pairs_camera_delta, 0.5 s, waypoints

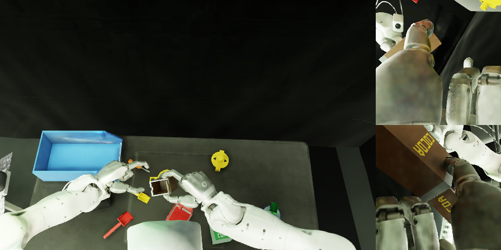R -70 208 1069, -86 9 51, 3 99 -13, 48, tips -57 -66 198, -56 -127 198, -28 -80 96, -7 -84 89, 10 -90 78. L -168 199 1175, 85 27 46, 17 -96 24, 72, tips -53 54 198, -52 138 199, -26 77 97, -6 78 93, 13 85 83. Camera 1311, 1 -47 -88

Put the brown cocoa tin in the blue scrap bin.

R: position x=-2 y=+3 z=-6 rotation rx=-0.6 ry=-1.3 rz=+1.9 grip=-15 thumb thumb_x=+0 thumb_y=+0 thumb_z=+0 index index_x=+0 index_y=+0 index_z=+0 | L: position x=+25 y=+25 z=-85 rotation rx=+9.3 ry=+9.0 rz=-20.8 grip=+3 thumb thumb_x=+0 thumb_y=+0 thumb_z=+0 index index_x=+0 index_y=+0 index_z=+0
